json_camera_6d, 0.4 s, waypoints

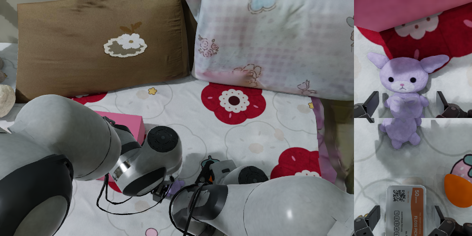R 111 265 951, -14 38 91, 50 -77 40, 86. L -29 210 989, 0 47 88, 41 -81 43, 90. Camera 990, 0 -46 -89
{"right": {"position": [0.111, 0.265, 0.951], "rotation": [-0.857, -0.509, 0.080, 0.495, -0.772, 0.398], "gripper": 0.086}, "left": {"position": [-0.029, 0.210, 0.989], "rotation": [-0.914, -0.357, 0.193, 0.406, -0.809, 0.426], "gripper": 0.090}}

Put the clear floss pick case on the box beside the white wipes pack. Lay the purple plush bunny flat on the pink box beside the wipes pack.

{"right": {"position": [0.110, 0.264, 0.947], "rotation": [-0.855, -0.513, 0.074, 0.497, -0.770, 0.400], "gripper": 0.086}, "left": {"position": [-0.029, 0.210, 0.989], "rotation": [-0.914, -0.357, 0.193, 0.406, -0.809, 0.426], "gripper": 0.090}}
